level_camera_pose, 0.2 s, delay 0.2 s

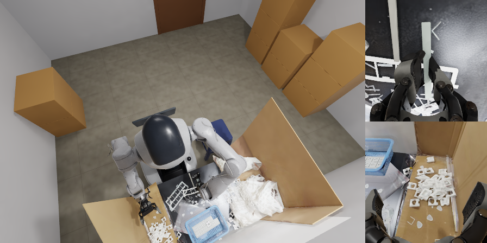R -195 1296 -46, 51 30 -81, -85 2 -53, 121. L 139 1469 191, -15 94 31, 91 0 42, 5. Camera 1479, 0 89 47, 100 0 0
R451824238551530419415502447121 L535867298485594531591500542005

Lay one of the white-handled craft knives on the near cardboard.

L535868298486594531591500542024
